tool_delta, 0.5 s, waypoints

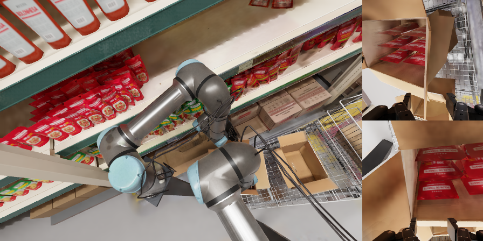R 120 1201 95, 64 77 -2, 3 -1 100, 50. L 111 1146 369, 47 78 -41, 3 45 89, 57. Camera 771, -21 89 41, 97 23 0

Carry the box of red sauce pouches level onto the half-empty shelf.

R521474522500486500501 L511498512498495501486
